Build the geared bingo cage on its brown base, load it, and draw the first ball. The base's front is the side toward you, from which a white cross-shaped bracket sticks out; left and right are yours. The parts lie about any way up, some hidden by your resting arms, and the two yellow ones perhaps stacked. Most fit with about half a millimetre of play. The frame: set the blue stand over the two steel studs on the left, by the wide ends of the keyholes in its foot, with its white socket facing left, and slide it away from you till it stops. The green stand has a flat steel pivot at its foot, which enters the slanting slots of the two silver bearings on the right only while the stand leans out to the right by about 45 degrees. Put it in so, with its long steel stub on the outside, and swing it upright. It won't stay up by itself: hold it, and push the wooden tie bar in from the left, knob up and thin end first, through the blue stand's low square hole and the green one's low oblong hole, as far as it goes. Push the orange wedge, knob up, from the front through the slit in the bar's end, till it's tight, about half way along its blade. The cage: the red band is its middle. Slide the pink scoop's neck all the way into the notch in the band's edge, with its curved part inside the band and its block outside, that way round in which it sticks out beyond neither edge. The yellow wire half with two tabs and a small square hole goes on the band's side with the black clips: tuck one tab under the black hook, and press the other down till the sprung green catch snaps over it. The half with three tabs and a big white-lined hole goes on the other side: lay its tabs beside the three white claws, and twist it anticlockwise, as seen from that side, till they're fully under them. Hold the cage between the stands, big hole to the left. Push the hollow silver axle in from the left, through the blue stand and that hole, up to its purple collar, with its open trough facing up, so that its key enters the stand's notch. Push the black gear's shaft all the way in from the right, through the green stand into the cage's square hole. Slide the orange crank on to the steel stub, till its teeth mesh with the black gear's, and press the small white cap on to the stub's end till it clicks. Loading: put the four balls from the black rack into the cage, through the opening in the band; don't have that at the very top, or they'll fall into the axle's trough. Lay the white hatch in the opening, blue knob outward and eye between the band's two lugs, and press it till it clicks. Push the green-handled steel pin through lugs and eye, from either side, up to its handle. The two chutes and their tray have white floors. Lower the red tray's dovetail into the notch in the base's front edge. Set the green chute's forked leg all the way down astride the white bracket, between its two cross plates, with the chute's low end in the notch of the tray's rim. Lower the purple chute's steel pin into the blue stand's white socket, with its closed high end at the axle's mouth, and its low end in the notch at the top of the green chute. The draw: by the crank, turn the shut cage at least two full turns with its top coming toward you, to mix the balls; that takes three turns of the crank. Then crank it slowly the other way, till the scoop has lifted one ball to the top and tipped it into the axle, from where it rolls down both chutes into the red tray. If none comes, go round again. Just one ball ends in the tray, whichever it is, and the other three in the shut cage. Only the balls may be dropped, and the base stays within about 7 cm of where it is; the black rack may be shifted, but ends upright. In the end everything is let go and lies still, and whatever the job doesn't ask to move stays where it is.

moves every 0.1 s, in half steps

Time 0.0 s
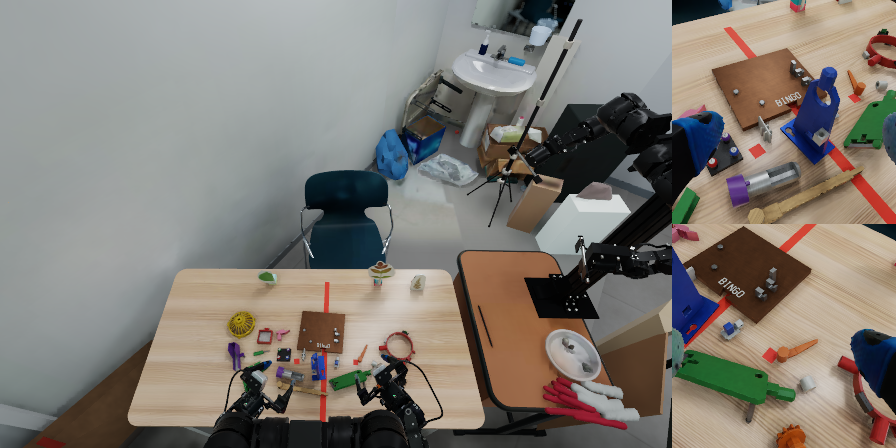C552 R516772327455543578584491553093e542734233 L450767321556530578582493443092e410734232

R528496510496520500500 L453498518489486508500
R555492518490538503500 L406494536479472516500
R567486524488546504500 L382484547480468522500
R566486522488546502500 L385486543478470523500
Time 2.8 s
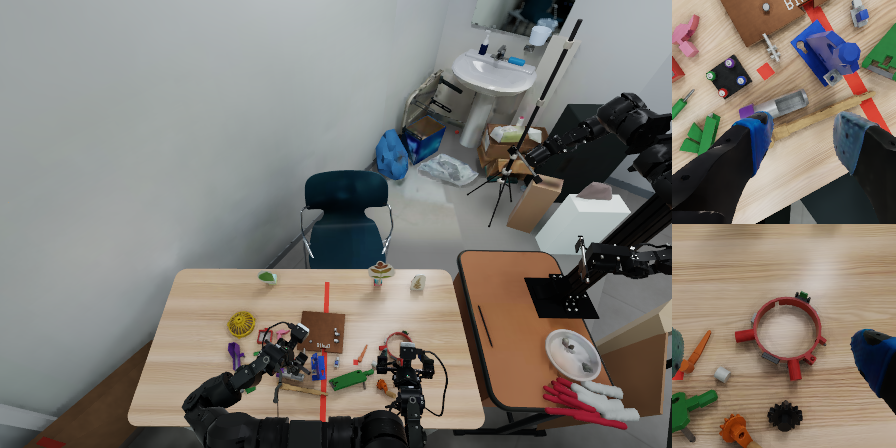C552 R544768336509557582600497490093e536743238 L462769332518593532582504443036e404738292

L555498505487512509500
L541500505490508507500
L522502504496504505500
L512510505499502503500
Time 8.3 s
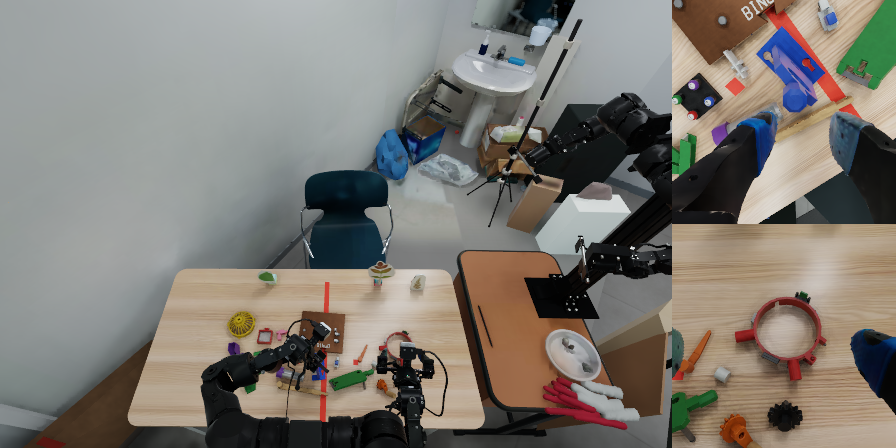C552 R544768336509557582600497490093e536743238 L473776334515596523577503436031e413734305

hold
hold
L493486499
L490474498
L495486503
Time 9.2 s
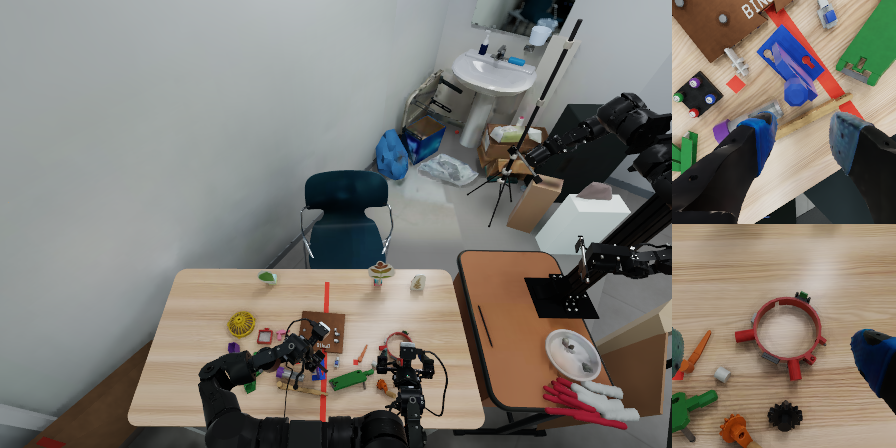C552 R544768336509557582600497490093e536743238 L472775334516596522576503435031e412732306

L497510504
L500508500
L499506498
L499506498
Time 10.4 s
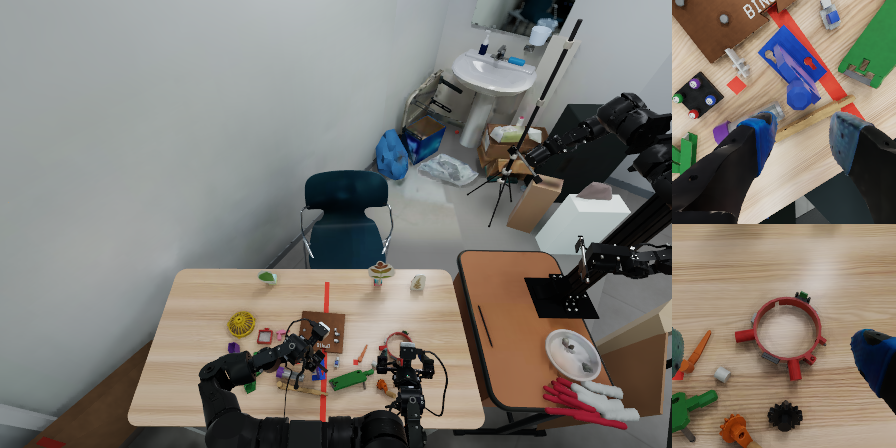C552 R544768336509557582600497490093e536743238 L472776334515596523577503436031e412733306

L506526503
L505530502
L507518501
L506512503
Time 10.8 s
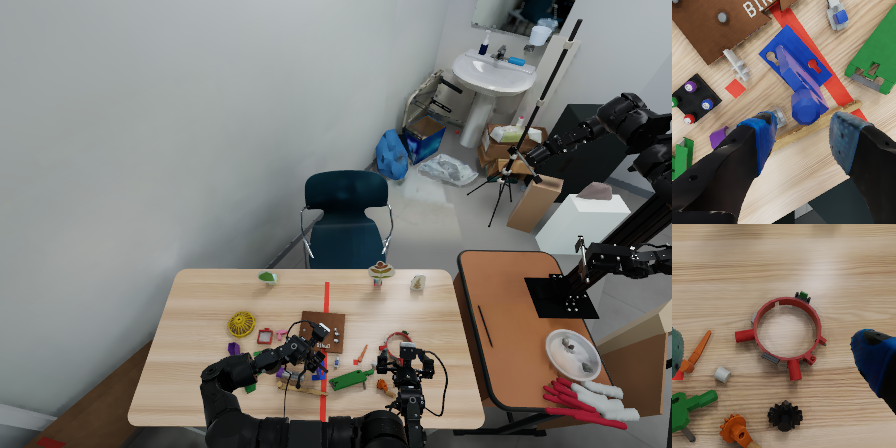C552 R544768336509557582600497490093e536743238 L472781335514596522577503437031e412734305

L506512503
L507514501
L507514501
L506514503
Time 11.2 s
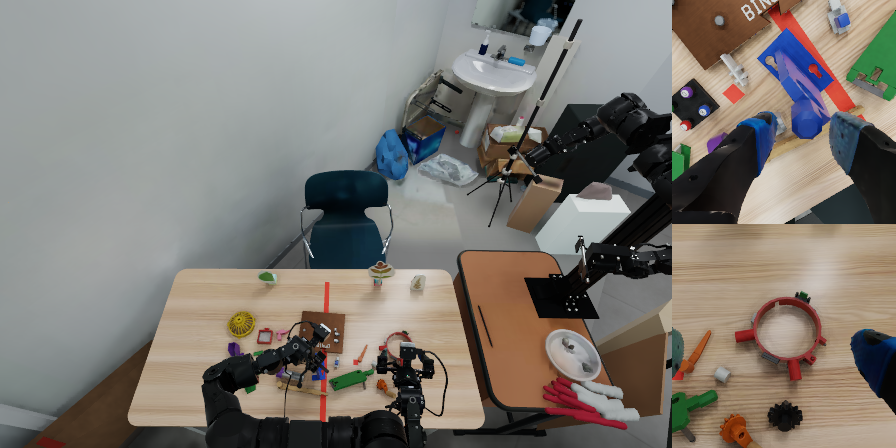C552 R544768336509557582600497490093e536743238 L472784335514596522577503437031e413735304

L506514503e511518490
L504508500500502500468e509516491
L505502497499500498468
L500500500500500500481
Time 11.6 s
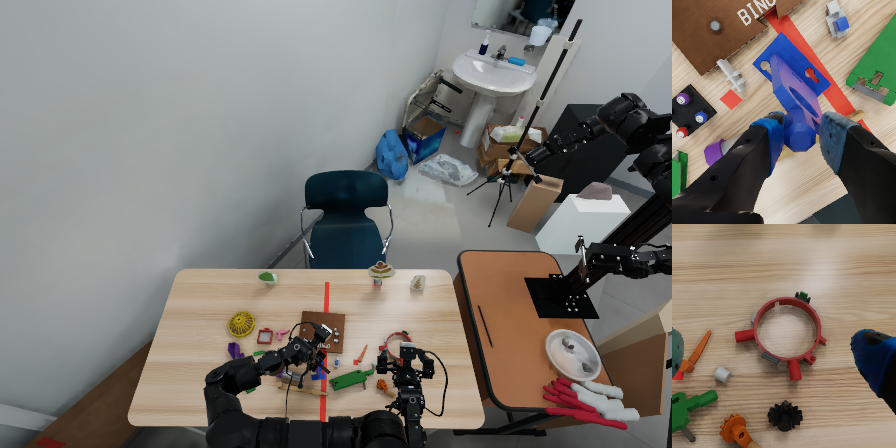C552 R544768336509557582600497490093e536743238 L473785336515596523577503436020e414737303

L500500500500500500481
L500500500500500500481
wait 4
L500500500501500502514
L500500500500500500512
L500498500500500500510
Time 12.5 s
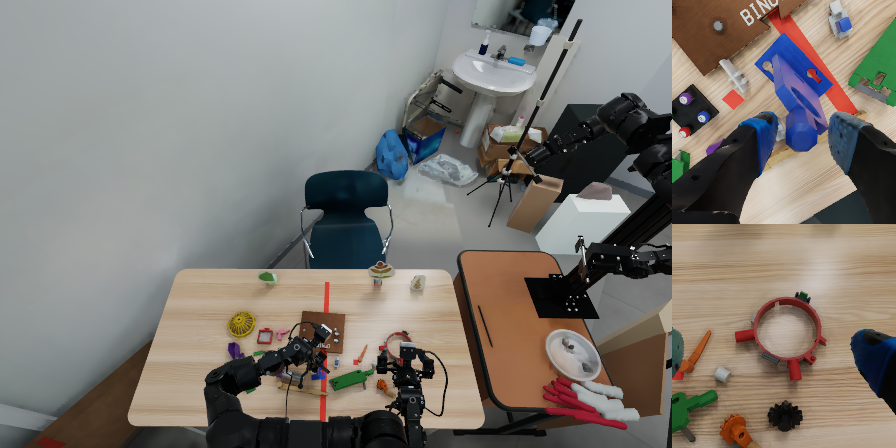C552 R544768336509557582600497490093e536743238 L473785336515596523577504436030e414737303

hold
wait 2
L498480496
L494460492
L496448493
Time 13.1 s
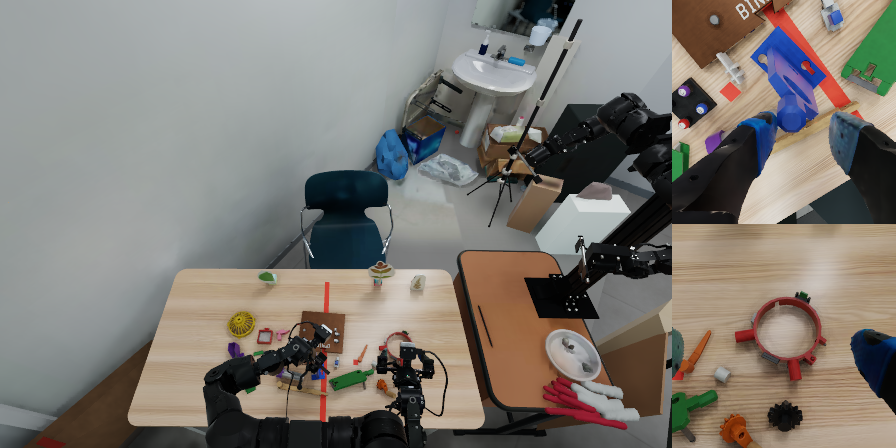C552 R544768336509557582600497490093e536743238 L473781334514597522576503436031e414736304

L491448496
L496468497
L499486503
hold
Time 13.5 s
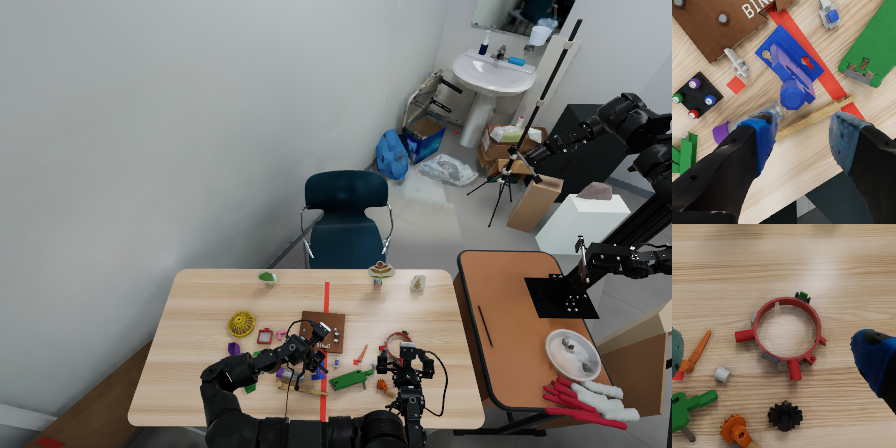C552 R544768336509557582599497490093e536743238 L472776333515596523576503435031e412734305

hold
L495484503500496500500
L489472506
L495484507
L500504504
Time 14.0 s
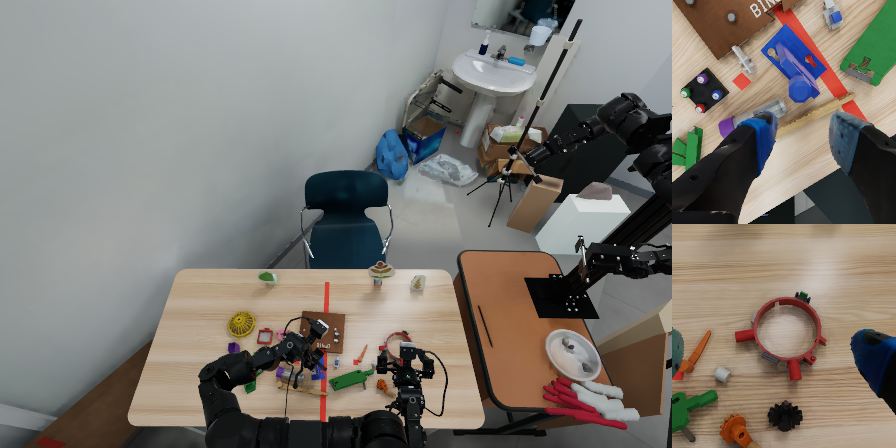C552 R544768336509557582600497490093e536743238 L471773334515596523578503437031e412733306

L501514502e497492504
L502516499e497492504
L497514504
L497510504
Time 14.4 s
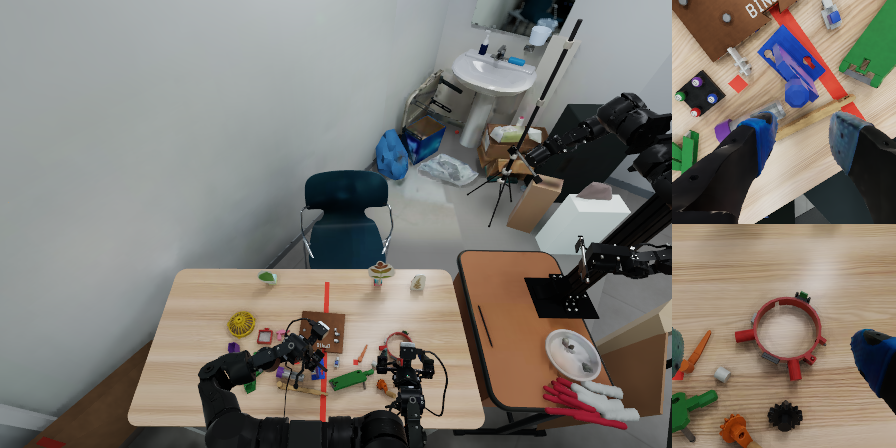C552 R544768336509557582599497490093e536743238 L472775334515596523577503437031e411732306

L499508503
L500506500
L500506500
L502504499
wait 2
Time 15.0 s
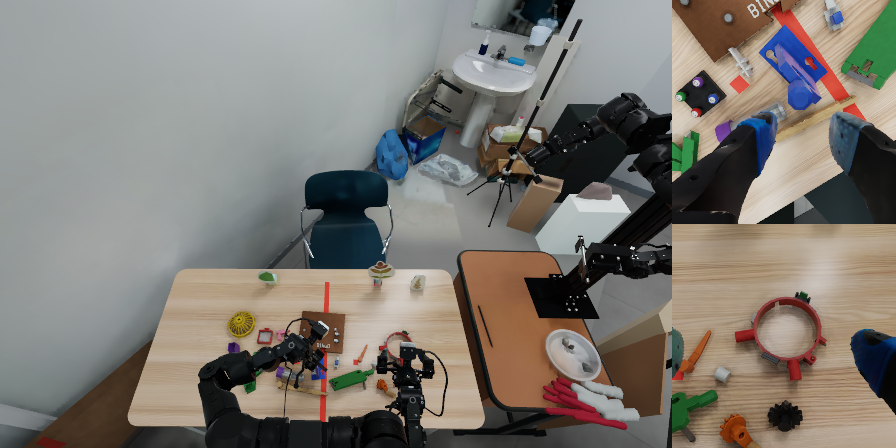C552 R544768336509557582600497490093e536743238 L471776334515596523578503437031e411732306

hold
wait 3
L504514503
L506526503
L505530502
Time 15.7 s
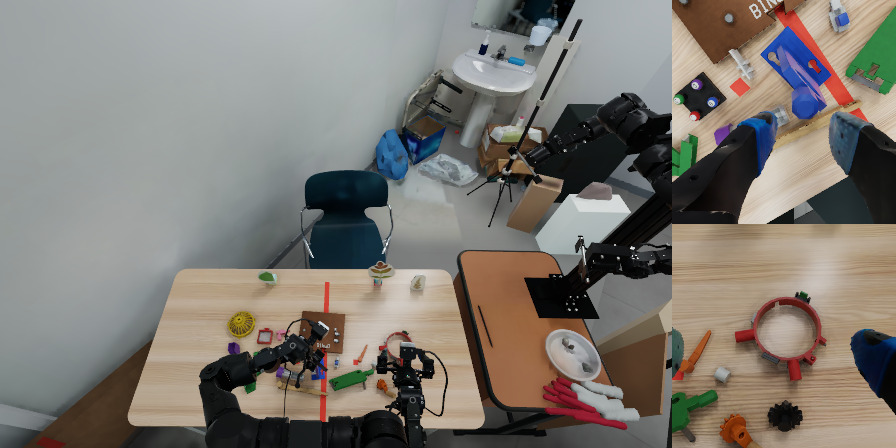C552 R544768336509557582599497490093e536743238 L471779335514596523578504438031e412733305

L506518499
L505512502
L506512503
L505514502
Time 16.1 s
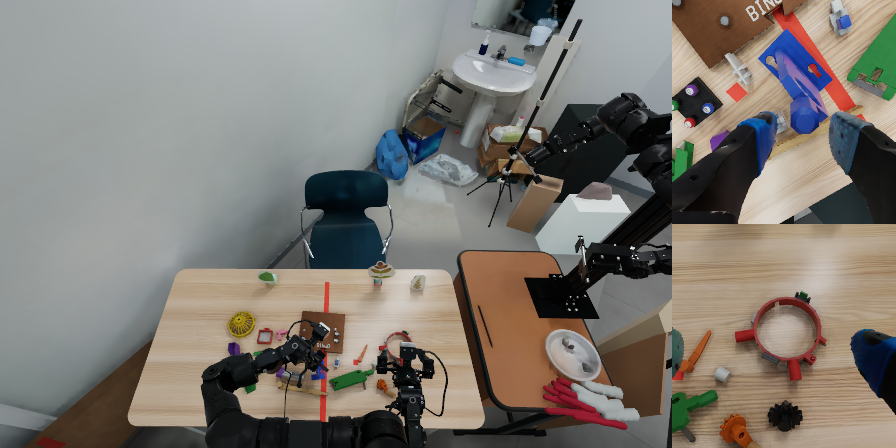C552 R544768336509557582599497490093e536743238 L472782336514596523578504438031e413735305

L505516502
L505514502e509516491
L505514502e508516489
L504506500499500498469
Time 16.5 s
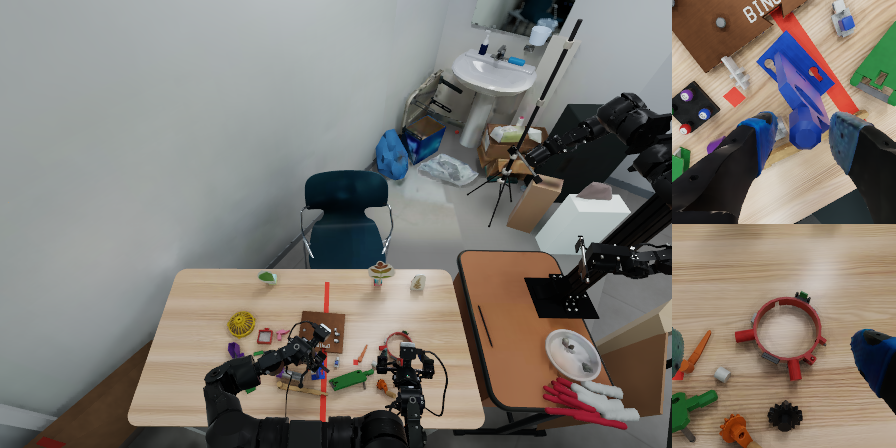C552 R544768336509557582599497490093e536743238 L473785336514596523578504437026e414737303

L503500501499500498469
L501498502500500500480
L501498502500500500480
L503498501500500500480
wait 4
L500498500502500499514
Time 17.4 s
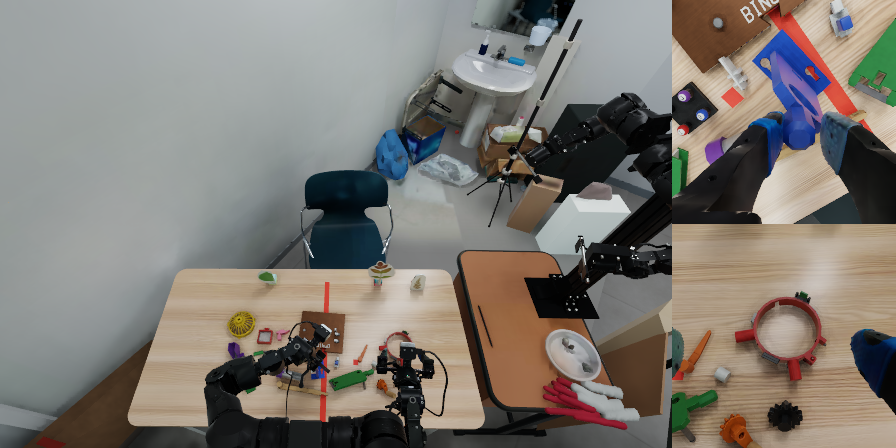C552 R544768336509557582599497490093e536743238 L473785336514596522578503437021e414737303

L500498500502500499512
L498500501500500500510
hold
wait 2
L497480495
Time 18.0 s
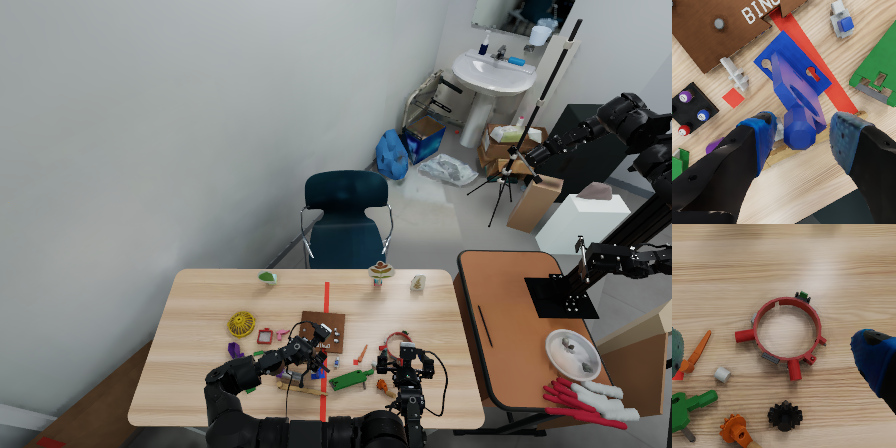C552 R544768336509557582599497490093e536743238 L473785336514596522578503437032e414737304

L494462492
L494450492
L490450494
L495468496
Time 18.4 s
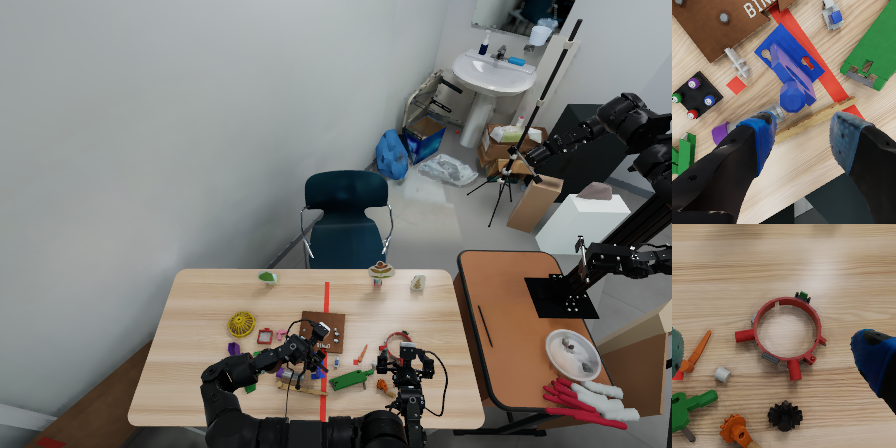C552 R544768336509557582600497490093e536743238 L472776334515596523577503437032e413734305

L498488501
hold
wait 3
L492488502
L488476504
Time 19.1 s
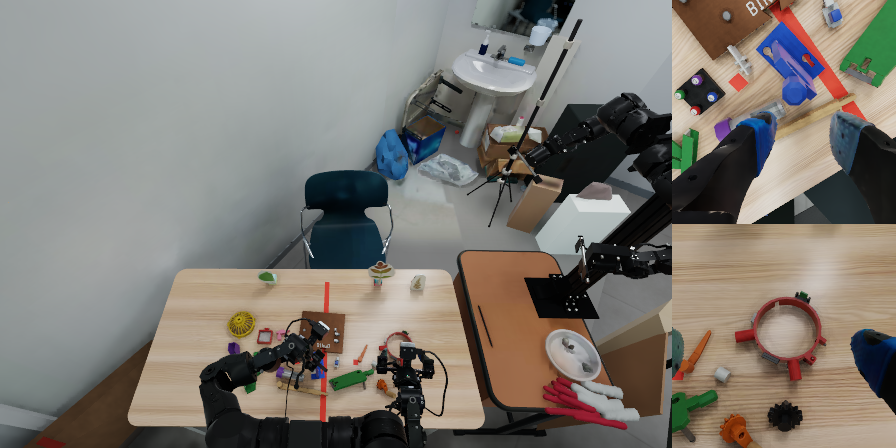C552 R544768336509557582599497490093e536743238 L471774334514596522578503437032e412733305

L494484506
L502502504
L503514501e497492504
L502518499e496494502
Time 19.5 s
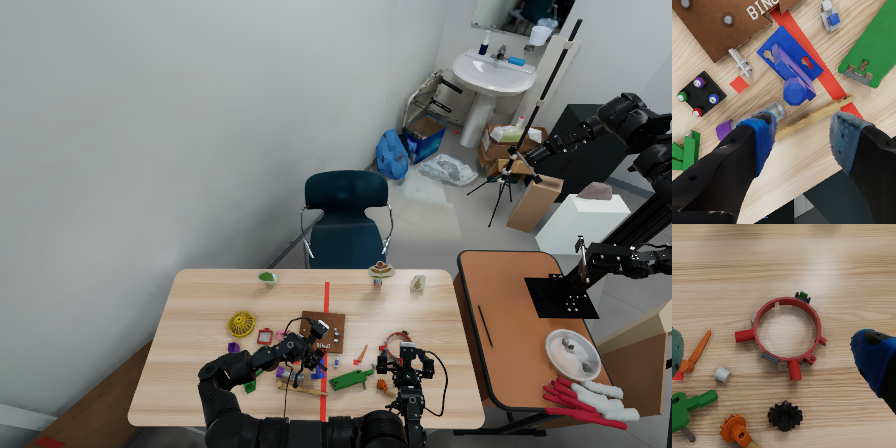C552 R544768336509557582599497490093e536743238 L471774334515596523577503436032e411732306

L496514502
L497510504
L500508500
L500508500
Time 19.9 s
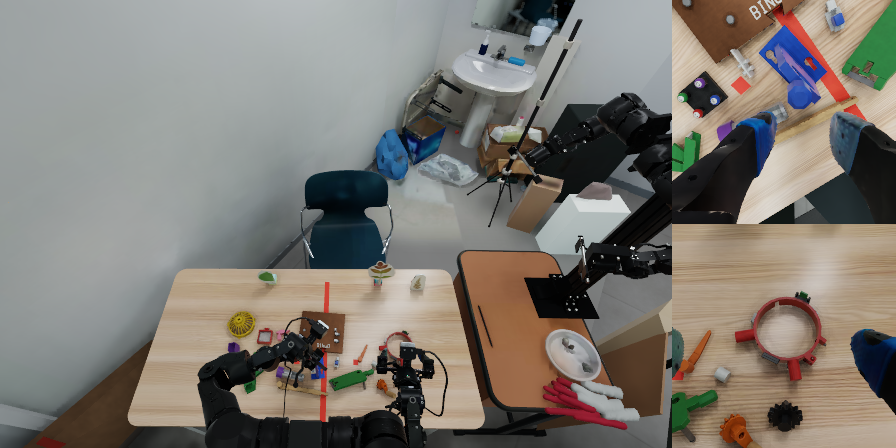C552 R544768336509557582599497490093e536743238 L471775335515596523578503437032e411732306

L502506499
L502504499
hold
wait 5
L504514503
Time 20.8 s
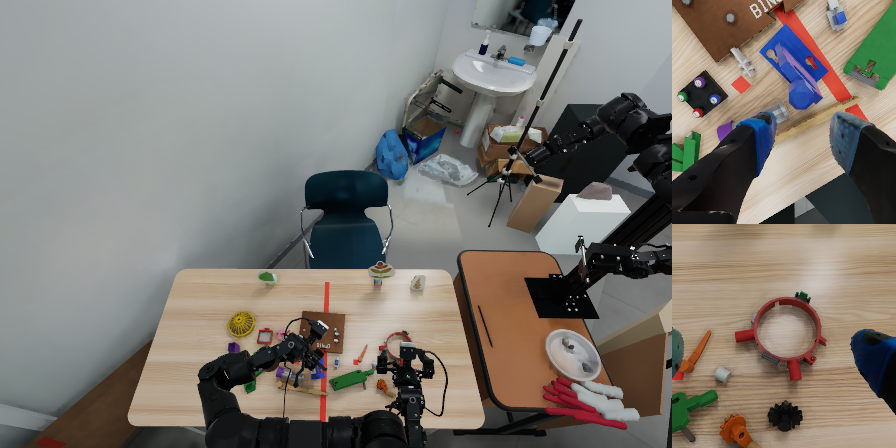C552 R544768336509557582599497490093e536743238 L471776335514596523578503437032e411732306

L506526503
L507530501
L506518499
L505512502
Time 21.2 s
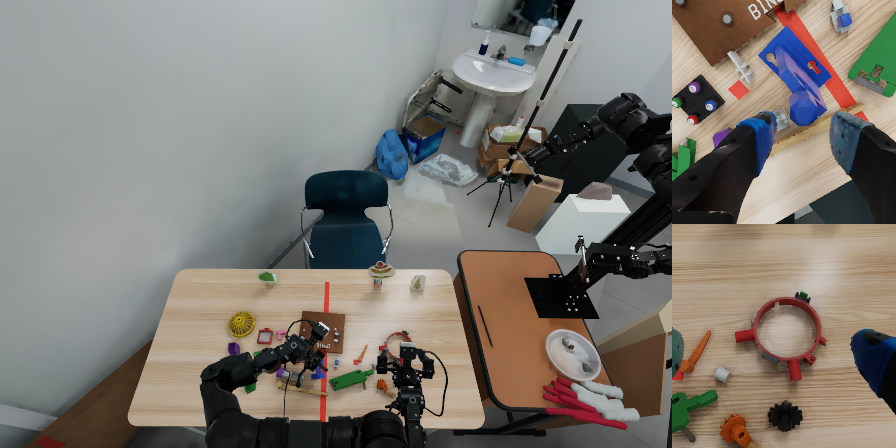C552 R544768336509557582599497490093e536743238 L471781336514596523578504437032e412734305

L506512503
L505514502
L505514502
L505514502
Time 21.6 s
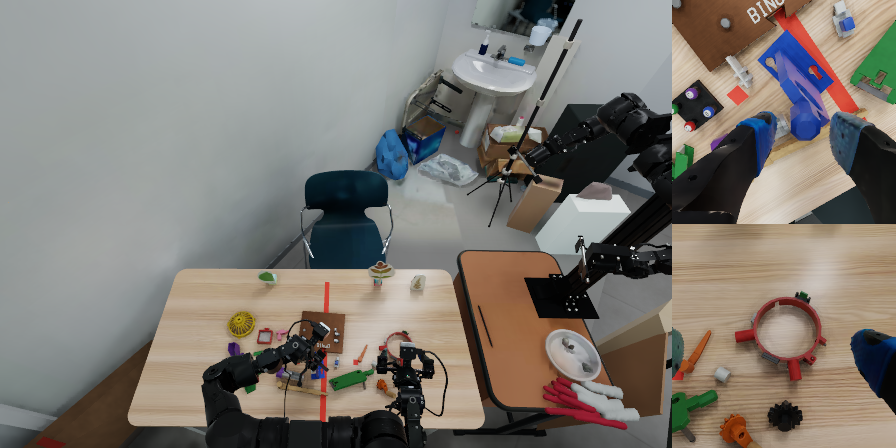C552 R544768336509557582599497490093e536743238 L472784337514596523578504437032e413735305

L505514502e509516491
L504508500499502498468e507514492
L504502498496500497468
L500498500500500500480
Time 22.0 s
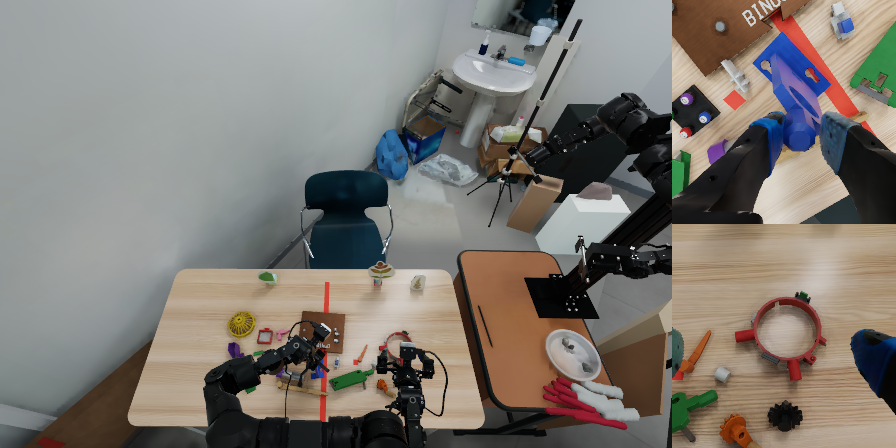C552 R544768336509557582599497490093e536743238 L473785337515596523577503436020e414737304

L500498500500500500480
L500498500500500500480
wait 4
L500500500500500500514
L500500500500500500512
L500500500500500500510
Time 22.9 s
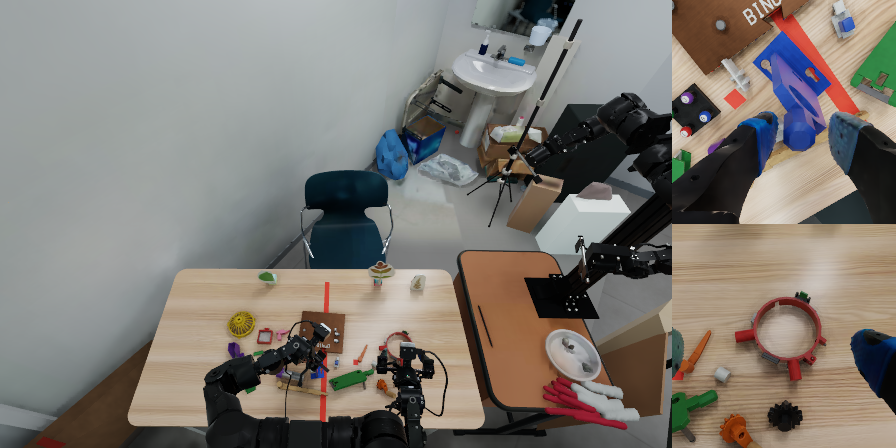C552 R544768336509557582599497490093e536743238 L472785337514596522577503437031e414737304

hold
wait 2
L498480496
L494462494
L496448493
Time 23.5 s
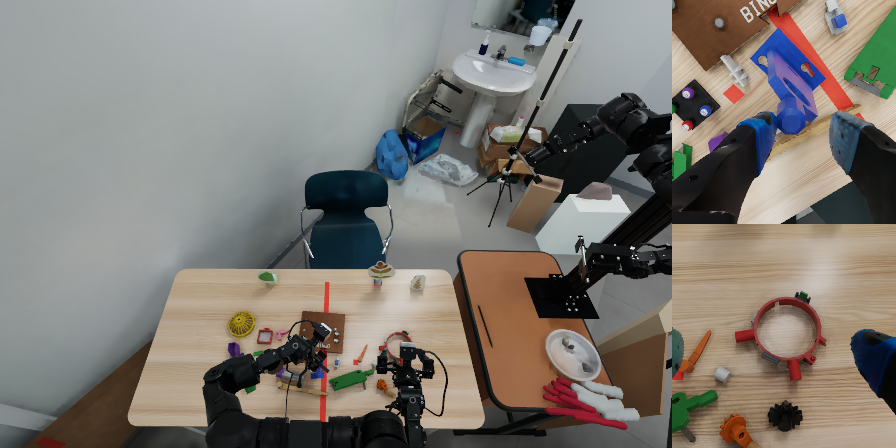C552 R544768336509557582599497490093e536743238 L472781335515596522577503436031e414736304

L490448494
L495468496
L498488501
hold
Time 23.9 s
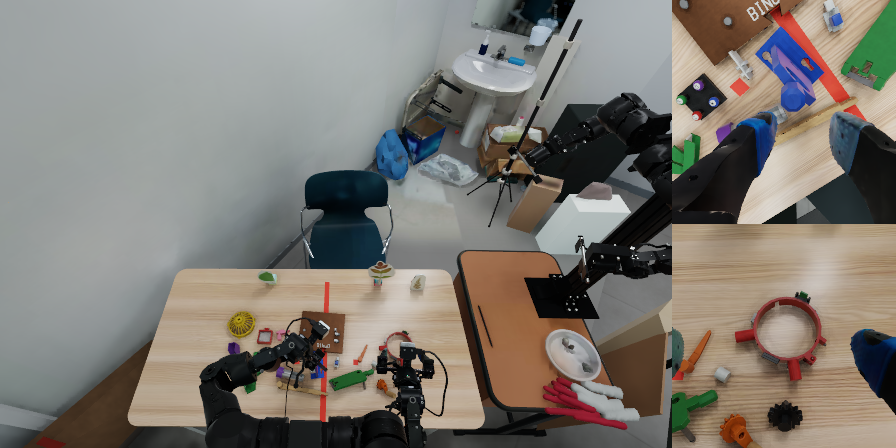C552 R544768336509557582599497490093e536743238 L472776335515596523577503436031e412733305

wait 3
L496488500
L492474502498498501500
L495484507
L499502507
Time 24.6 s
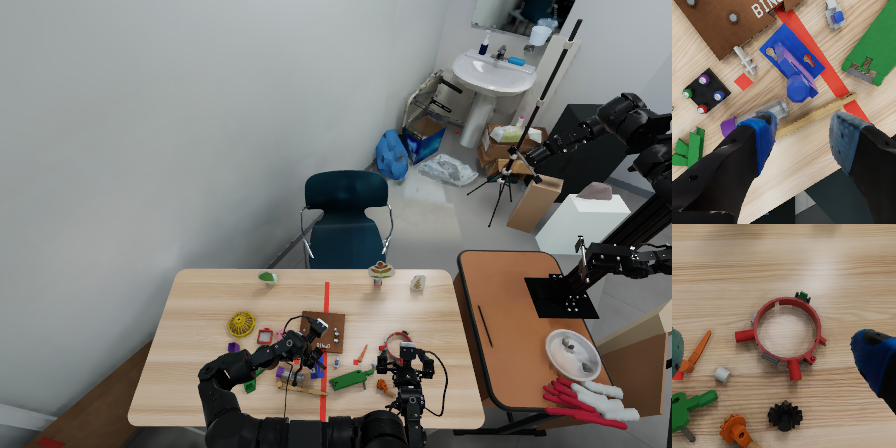C552 R544768336509557582599497490093e536743238 L471773335515596522577503437031e411732306

L499514503e495492503
L501516502e495492503
L497514504
L499508503
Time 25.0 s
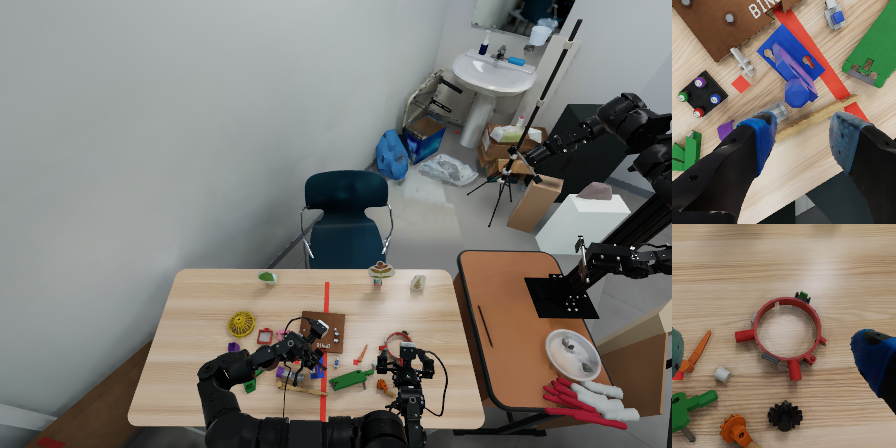C552 R544768336509557582599497490093e536743238 L471775335515596522577503436031e411731306

L501506502
L501506502
L500506500
L500504500
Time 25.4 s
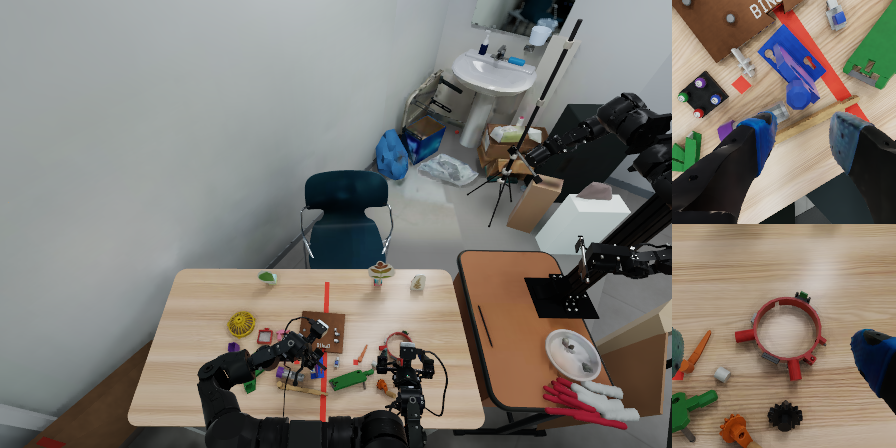C552 R544768336509557582599497490093e536743238 L471776335515596522577503437031e411732306

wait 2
L504518503
L506528503
L504532500
L507518501
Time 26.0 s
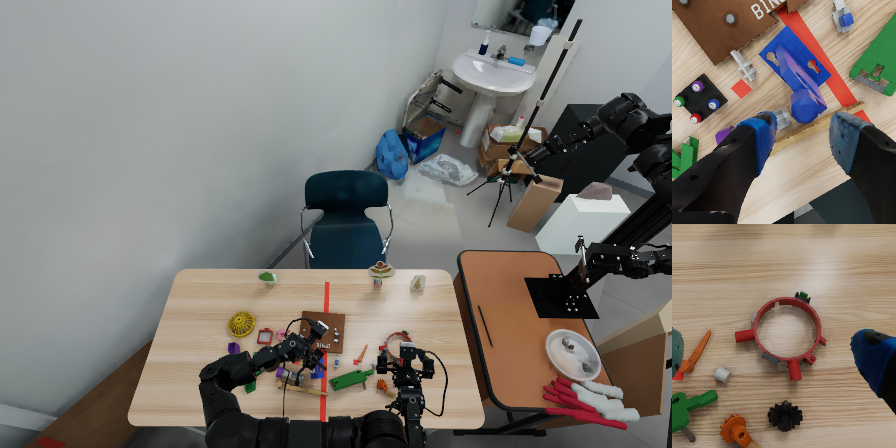C552 R544768336509557582599497490093e536743238 L471780336514597522578503438031e412733305

L505514502
L506514503
L505516502
L504516500
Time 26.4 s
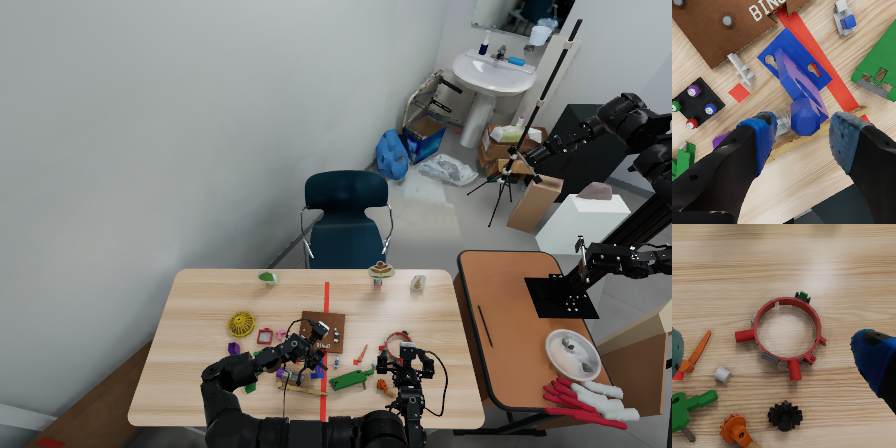C552 R544768336509557582599497490093e536743238 L471783337514597522578503438031e413734305

L504516503e508518489
L505516502e508518489
L504508500499500498468
L503502501502502499468
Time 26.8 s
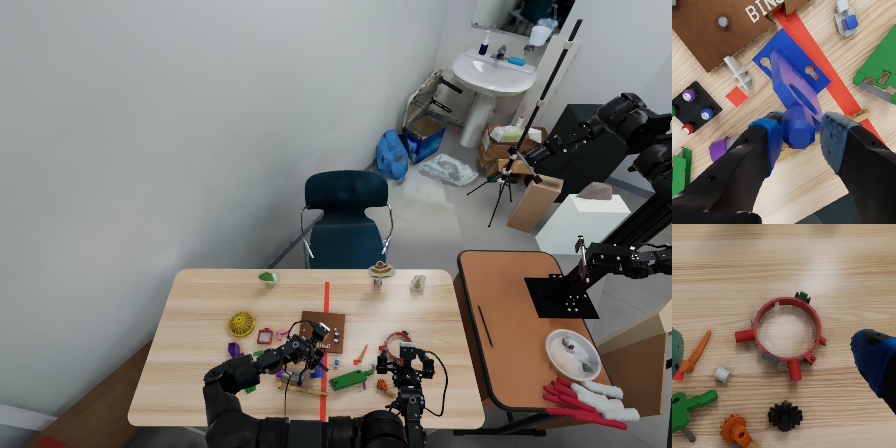C552 R544768336509557582599497490093e536743238 L472785337514597522578503437021e414736304

L501500502502500499480
L503500501502500499480
L503500501502500499480
hold
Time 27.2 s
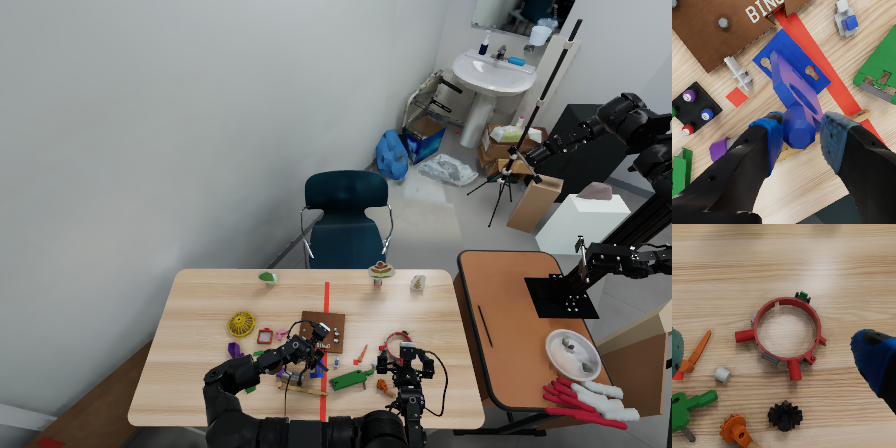C552 R544768336509557582599497490093e536743238 L472785337514596522577503437021e414737304

hold
hold
hold
L500500500500500500514
L500500500500500500512
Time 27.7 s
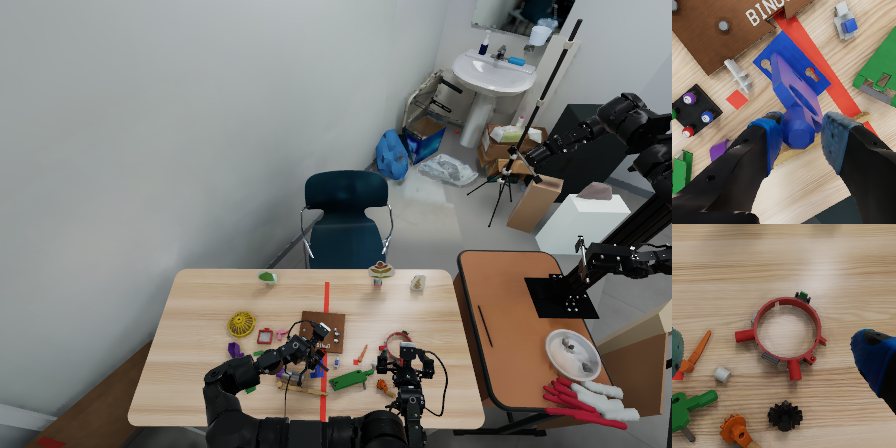C552 R544768336509557582599497490093e536743238 L472785337515596523577503437026e414737303

L500500500498500501509
hold
hold
hold
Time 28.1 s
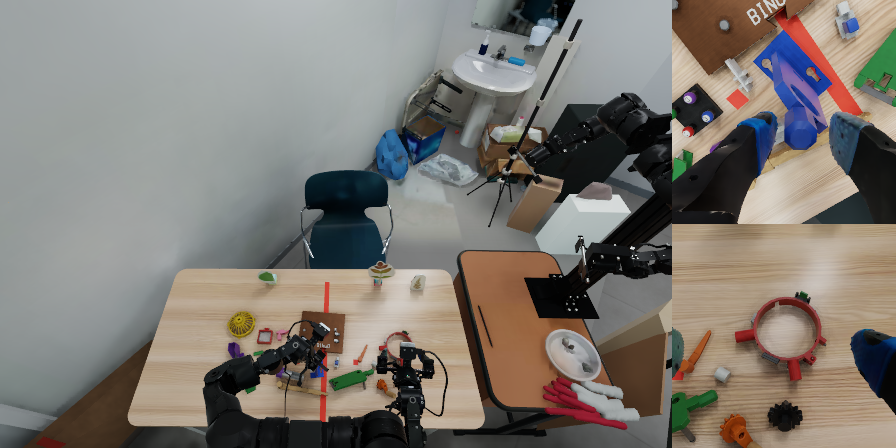C552 R544768336509557582599497490093e536743238 L472786337514596523578503437031e414736303

L497480495
L494460492
L494448492
L490448494
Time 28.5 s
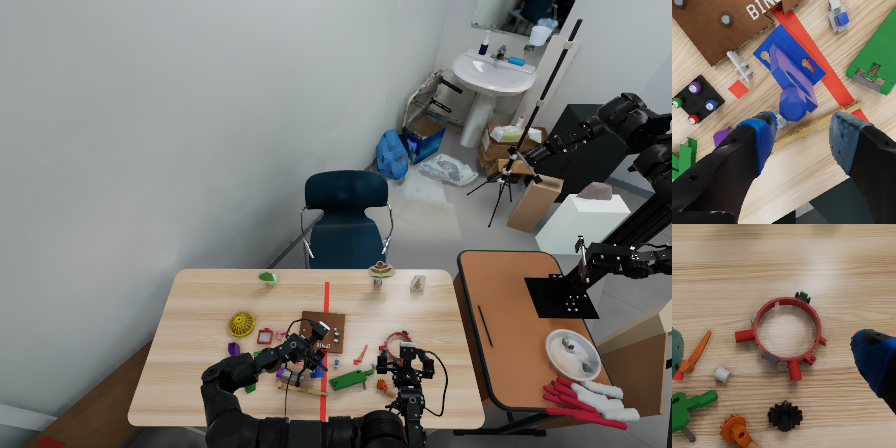C552 R544768336509557582599497490093e536743238 L471779335514597522577503437031e413735305

L494468497
L498488501
L496500500
hold
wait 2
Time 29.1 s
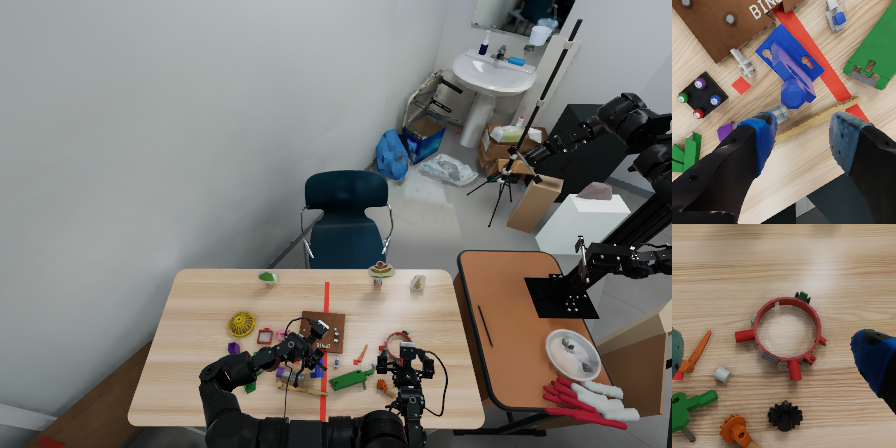C552 R544768336509557582599497490093e536743238 L471776335514596523577503437031e412733305

hold
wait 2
L498486501
L496474505502502499500
L497484508
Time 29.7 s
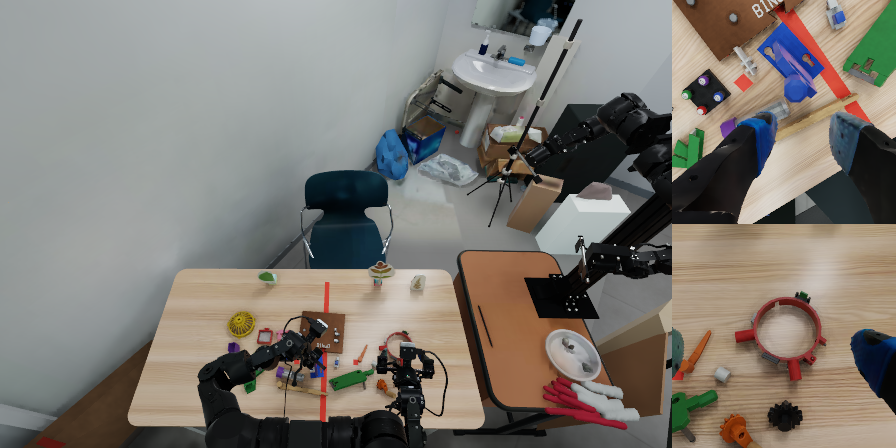C552 R544768336509557582599497490093e536743238 L470773335515596523577503437031e411732306

L500504504
L501514502e497492504
L503516501e497492504
L497514504
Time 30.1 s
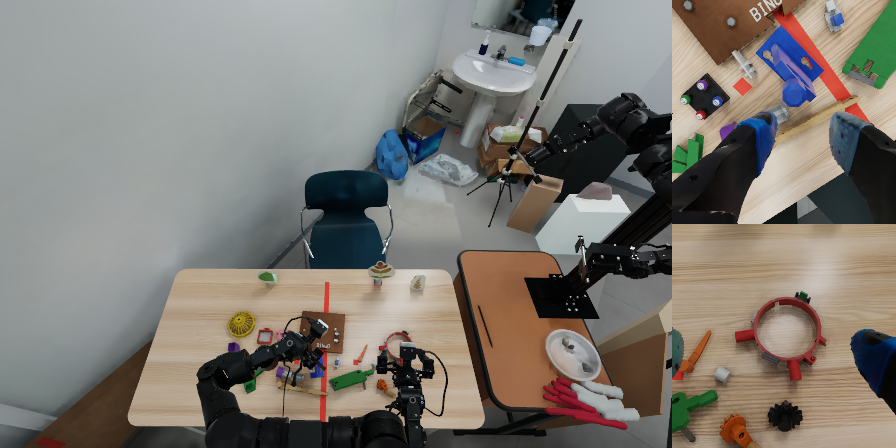C552 R544768336509557582599497490093e536743238 L471775335516596523576503436031e411731306

L499510503
L499508503
L501506502
L500506500
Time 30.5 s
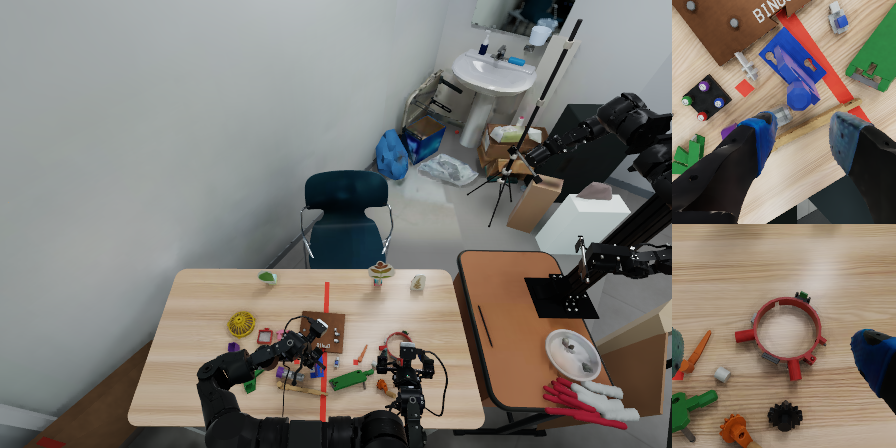C552 R544768336509557582599497490093e536743238 L471775336515596523577503436031e411731306

L502506499
L502504499
L502504499
hold
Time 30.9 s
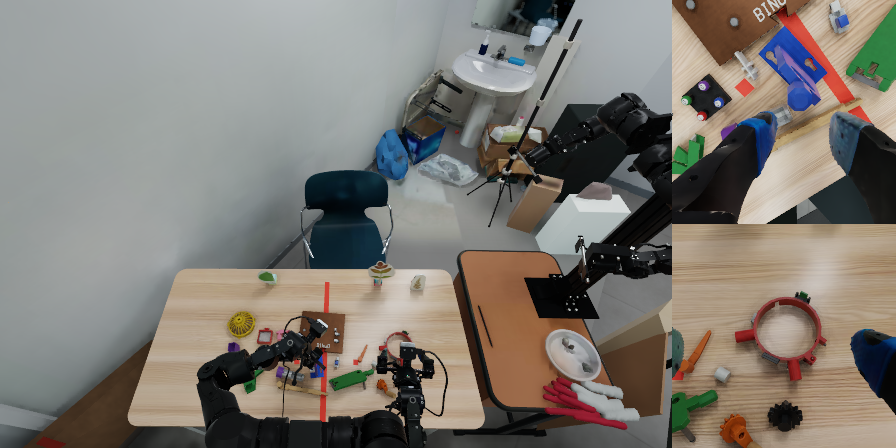C552 R544768336509557582599497490093e536743238 L470776336515596523577503436031e411731306

hold
hold
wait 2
L503514501
L506526503
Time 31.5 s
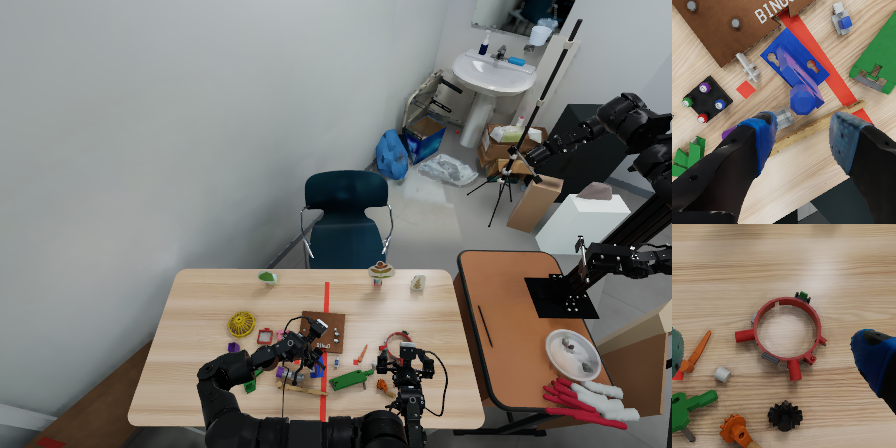C552 R544768336509557582599497490093e536743238 L470778337515596524577504437031e411732306

L507530501
L507516501
L504512500
L504512503
